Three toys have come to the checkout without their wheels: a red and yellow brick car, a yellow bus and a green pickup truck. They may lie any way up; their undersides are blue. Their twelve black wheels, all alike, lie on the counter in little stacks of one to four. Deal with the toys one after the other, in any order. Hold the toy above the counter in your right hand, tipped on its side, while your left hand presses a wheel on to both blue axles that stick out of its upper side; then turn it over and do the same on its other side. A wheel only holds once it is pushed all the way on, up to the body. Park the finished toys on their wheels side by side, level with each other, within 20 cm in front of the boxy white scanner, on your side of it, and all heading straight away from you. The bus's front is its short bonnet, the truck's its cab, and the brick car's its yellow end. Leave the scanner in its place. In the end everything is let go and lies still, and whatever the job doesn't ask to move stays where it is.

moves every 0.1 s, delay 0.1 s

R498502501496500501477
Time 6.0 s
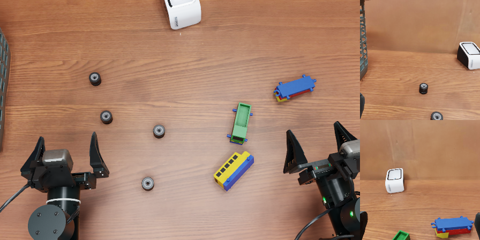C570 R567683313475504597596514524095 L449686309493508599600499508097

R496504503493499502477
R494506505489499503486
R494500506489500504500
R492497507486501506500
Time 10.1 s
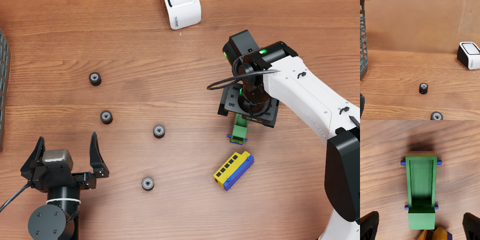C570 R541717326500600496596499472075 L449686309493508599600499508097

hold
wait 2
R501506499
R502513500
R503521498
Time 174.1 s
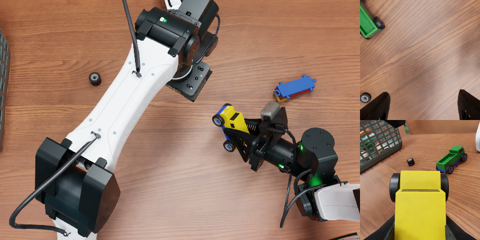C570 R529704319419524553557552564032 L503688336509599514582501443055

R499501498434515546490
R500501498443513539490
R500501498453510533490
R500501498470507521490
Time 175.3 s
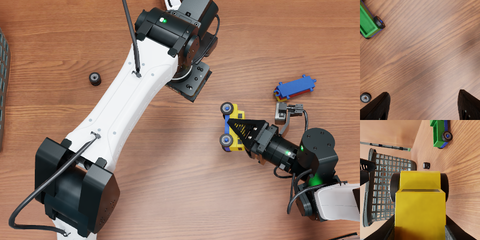C570 R529702318418521553523597497032 L503689336509599514582501443055

R500503497
R499503497
R500502497
R500502498
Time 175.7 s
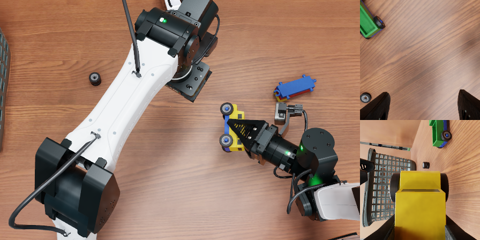C570 R528703318417521552523597497032 L503689336509599514582501443055

R500502498
R500501498
hold
hold
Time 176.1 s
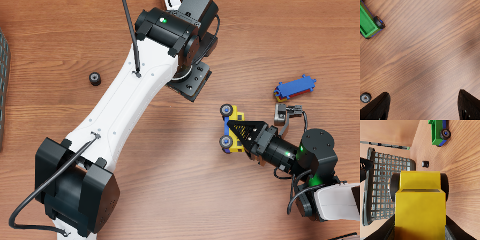C570 R528703318417522552523597496032 L503689336509599514582501443055

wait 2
L503500499498499499495
L505500497497497498495
L511498494495494496494
L516497491492491494494
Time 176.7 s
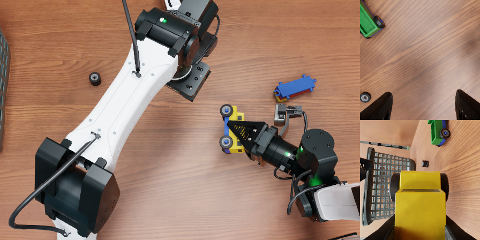C570 R528703318417522552523597496032 L503689335509599514583500444050

L526496488489487491494
L533497486487485489494
L543501482487485490494
L547504479487487491494
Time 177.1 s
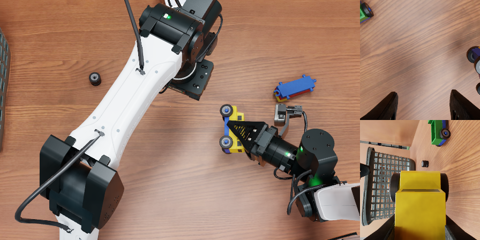C570 R528703318417522552524597497032 L509688331515599505590489457040

L544505480489489493494
L536508484491491494494
L528509488493493496494
L524510492495495497494
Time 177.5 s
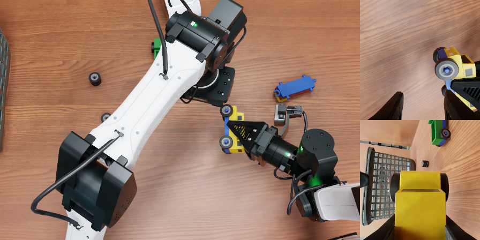C570 R528703318417522552524597497032 L519690326520598499592481466031

L521512492496497498494
L518513492496498499494
L513512492496499499494
L510514493495499500494
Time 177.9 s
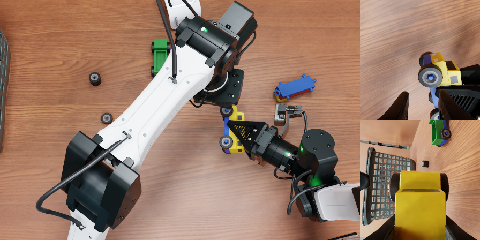C570 R528703318417522552524597497032 L523691326522598500593479469023

L509515494496500500495
L509516494496500500500
L509517493496501500500
L509515493496501501500
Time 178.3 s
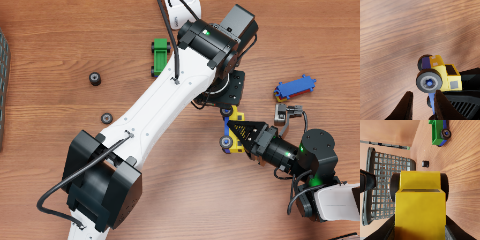C570 R528703318417522552524597497032 L524693326522598500593479470018

L508512493496501501500
L508510493496501500500
L507509494497501500500
L507509494497501500500
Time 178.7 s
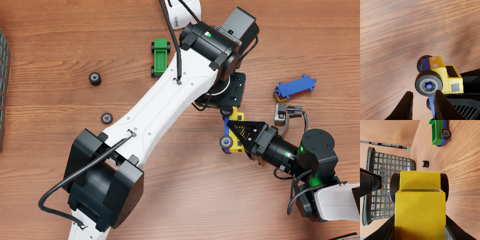C570 R528703318417522552524597497032 L524695325522598499593479470018

L505507495497501500500
L503505497
L501502498
hold
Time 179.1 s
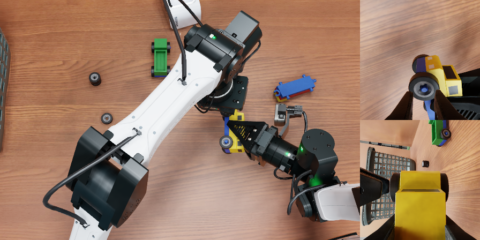C570 R528703318417522552524597497032 L526697324522598496593478470018

hold
hold
hold
L502501501
L503504501
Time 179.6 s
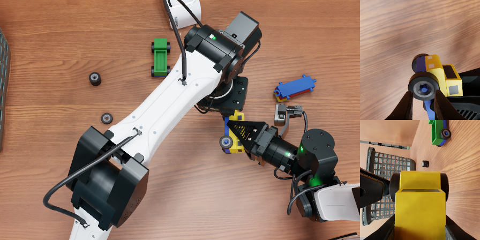C570 R528703318417522552524597497032 L526697324522597496593478470018

L502504501
L501507500
L501509500
L501508500
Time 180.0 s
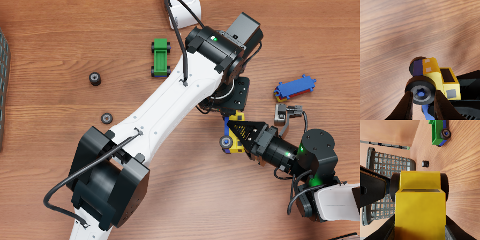C570 R528703318417522552524597497032 L527698324523597497593477470018

L500506500
L500504500
L499504500
L499504500
L499503500
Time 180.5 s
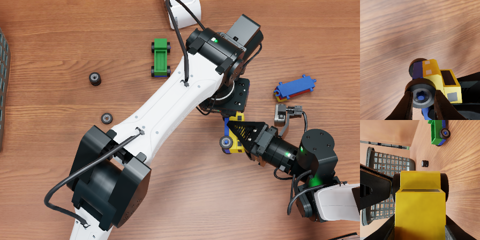C570 R529703317417522552524597496032 L527699324523597496593477470018

L499503500
L499503500
L499502501
L499502500
L500502500
L500502500
L499502501
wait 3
L498495501
L497488500
L495479501
L494470503
L489467507504501498500
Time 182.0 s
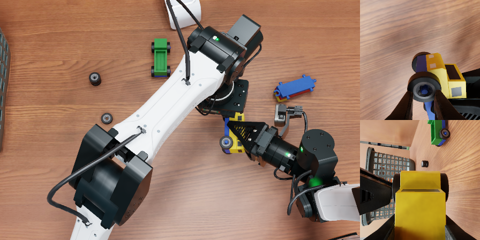C570 R529703317417522552524597497032 L526698322520598492593479471018

L483467509506501498500
L469476511507502499500
L460479512508503499500
L459480509509504499500
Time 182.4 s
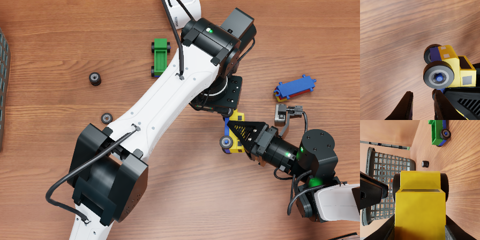C570 R529703317417522552524597497032 L520697323517598490594481471018

R498501504499501499490 L460484509510505499526
R497501507499502497490 L461489508510506500526
R496501511499502496490 L458494507509506501513
R494499518501504493490 L457498507509506502500
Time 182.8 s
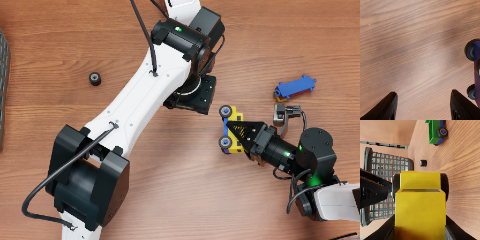C570 R528704318417524551525597495032 L507700325514599492593484468043

R493499523501505490490 L457498508509506502500
R492499527502506488490 L458498508509506502500
R492497531503507485490 L458499508508507501500
R492498533503507483490 L458500508508507502500
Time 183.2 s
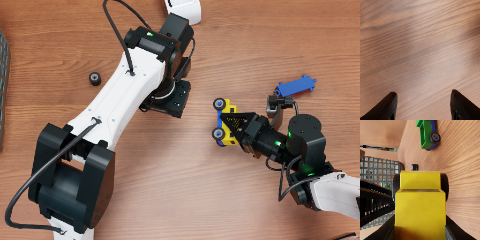C570 R525706324422536552536593489032 L493708326510599493593488465043

R493498534504507482490 L458500508508507502500
R493497535505506482490 L459500508508507502500
R493500534504505482490 L459500508507507502500
R494506532502505481490 L459501509507507503500
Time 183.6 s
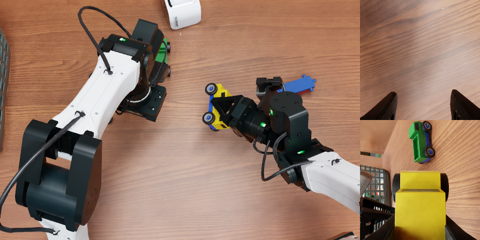C570 R521705332430546554549587489032 L481714327507600493592491462043

R494509531501504480490 L459502509507507503500
R494508530501503479490 L459504509506507503500
R494507530502503480490 L459506508505507503500
R493507532502502478490 L462511508504507503500
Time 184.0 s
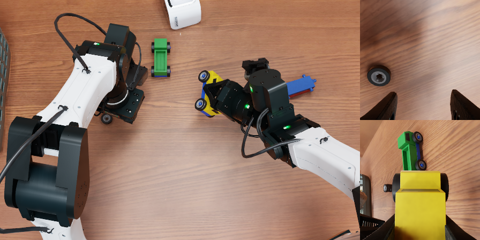C570 R518706340440559554564576487032 L469720329504600495591495458043

R493509534501501475490 L465519506502507504500
R495508527502501480490 L475515503501507503500
R495507528503499479490 L485513501500506503500
R496510529501499476490 L491509503502505502500
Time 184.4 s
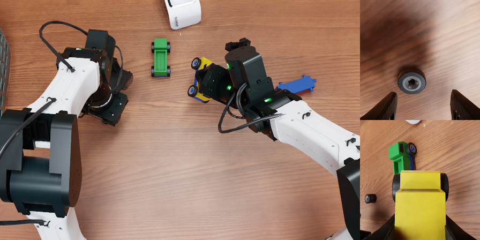C570 R515708348453570553578561488032 L459727330500600495589498454043

R493512534500497473490 L494505504502503501500
R493512535501496472490 L495500502
R494512534502495472490 L495495503
R494513533502495471490 L495493504503501500500
